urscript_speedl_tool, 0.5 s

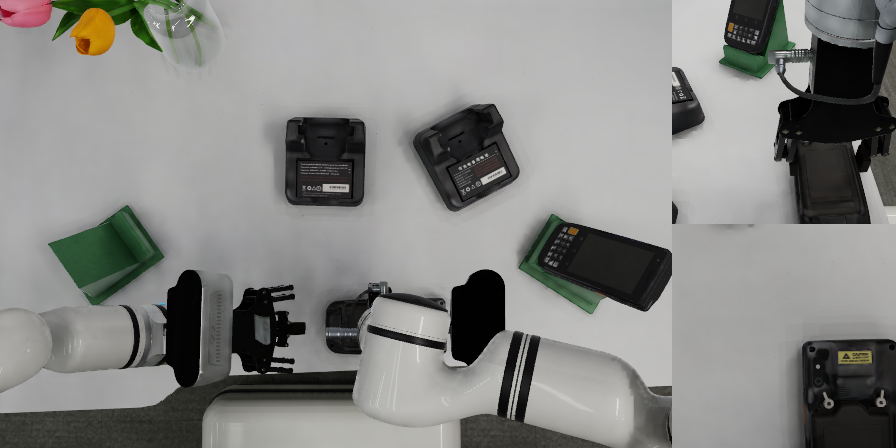R 52 822 -38, 0 100 0, 1 0 -100, 60. L -44 783 -39, 70 71 0, 0 0 -100, 0. Camera 878, 0 99 10, 100 0 0

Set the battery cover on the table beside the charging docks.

speedl(in_tool([0.001, 0.002, 0.004, 0.00, 0.00, 0.00]), a=5) # right
rq_move(1) # right
speedl(in_tool([-0.001, 0.000, -0.002, 0.00, 0.00, 0.00]), a=5) # left
rq_move(255) # left
